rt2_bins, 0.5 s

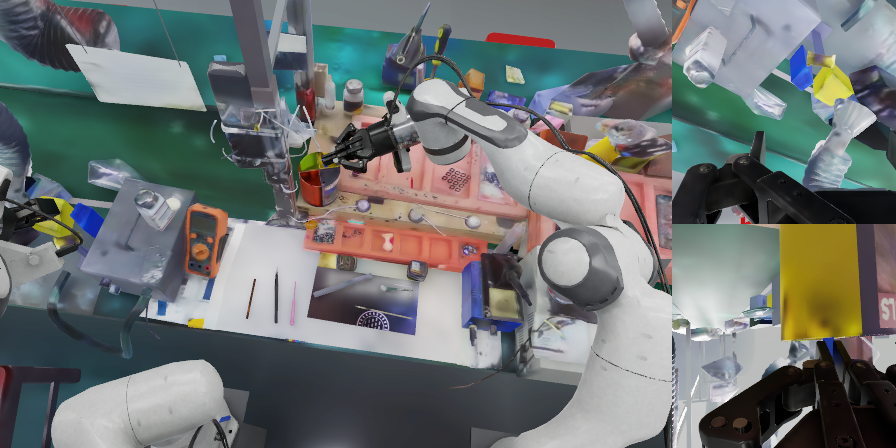R 596 147 190, -30 87 -39, -95 -32 2, 8. L 244 600 424, 38 26 -89, -57 82 0, 87. Camera -12 38 1136, 42 6 -90, 15 -99 0

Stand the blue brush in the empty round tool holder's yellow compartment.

0 128 128 128 128 127 128 255 128 128 128 128 128 128 1
